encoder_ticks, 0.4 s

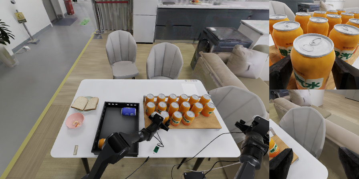R joints -45 62 -50 0 18 0, 247 -543 291, 61 -67 -44, -73 -69 4, 83. L joints -47 124 -74 -14 -31 9, 413 -133 112, 72 -63 -28, -65 -76 1, 65. Camera -82 75 895, 70 0 -71, 1 -100 1
1537,2754,1483,2043,2250,2052,83,1518,3460,1201,1888,1700,2155,65

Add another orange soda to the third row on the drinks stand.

1537,2754,1483,2043,2250,2052,83,1517,3455,1197,1885,1690,2155,24
